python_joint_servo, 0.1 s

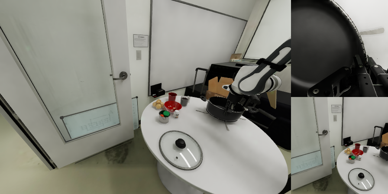R joints -13 48 -3 -117 5 167 -42, 538 -170 105, 2 -5 -100, -38 92 -6, 7. Camera 410 657 537, 72 -51 -47, -57 -82 1
arm.servo_j([-0.232, 0.841, -0.053, -2.039, 0.084, 2.918, -0.725])
arm.gripper.move(0.007)

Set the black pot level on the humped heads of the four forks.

arm.servo_j([-0.225, 0.840, -0.062, -2.008, 0.077, 2.888, -0.725])
arm.gripper.move(0.000)
